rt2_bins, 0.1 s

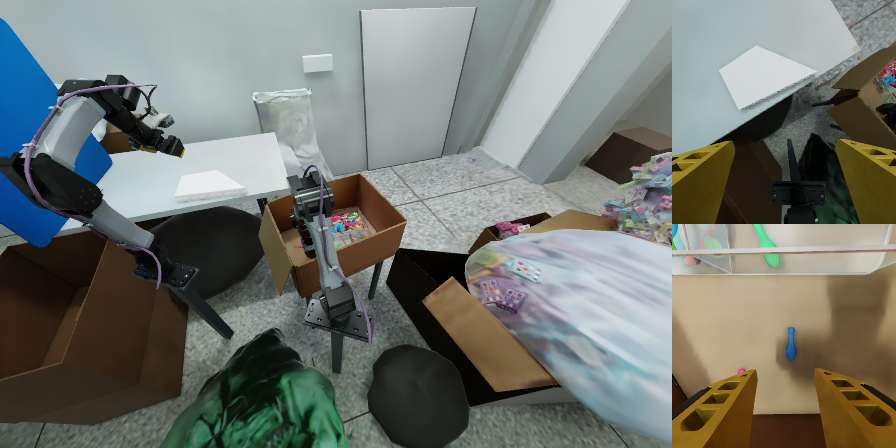R 304 -117 -111, 16 -8 -98, -84 -53 -9, 49. L 280 364 300, 45 2 -89, 2 -100 -1, 93. Camera -260 -366 715, 66 17 -74, 26 -97 1

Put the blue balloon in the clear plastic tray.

0 129 128 128 128 127 128 123 128 128 128 128 128 128 0
